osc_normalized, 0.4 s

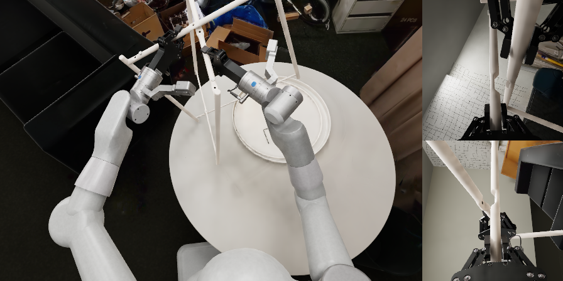R 637 4 526, 75 66 -3, 4 -10 -99, 16. L 717 72 529, 71 -61 33, 6 -43 -90, 16. Camera 128 49 1113, 39 -4 -92, -11 -99 0

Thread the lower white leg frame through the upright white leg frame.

[0.044, -0.009, -0.001, 0.000, 0.000, 0.000, 1.00, 0.004, -0.027, 0.001, 0.018, -0.008, -0.004, 1.00]
